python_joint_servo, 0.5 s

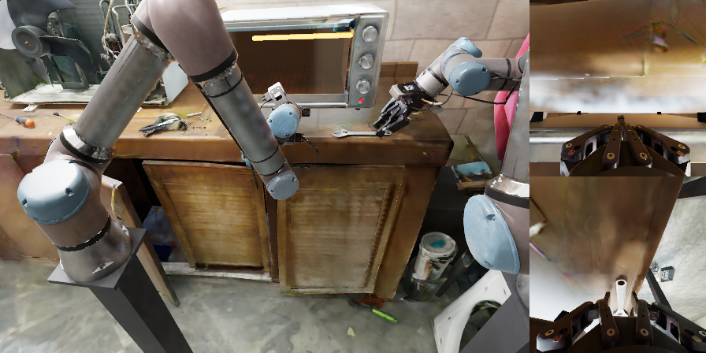R joints 87 -63 114 -136 -53 -96, 536 -203 21, -3 61 -79, -100 -5 1, 45. L joints 27 -42 112 -206 -34 -38, 602 80 51, 92 2 -38, -2 100 1, 0. Camera -355 -16 577, 74 17 -65, 16 -98 -7
right.servo_j([1.526, -1.103, 1.984, -2.372, -0.921, -1.677])
right.gripper.move(0.045)
left.servo_j([0.474, -0.738, 1.958, -3.595, -0.596, -0.655])
left.gripper.move(0.000)

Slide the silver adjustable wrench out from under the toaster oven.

right.servo_j([1.526, -1.121, 1.979, -2.349, -0.921, -1.677])
left.servo_j([0.472, -0.711, 1.954, -3.627, -0.587, -0.659])
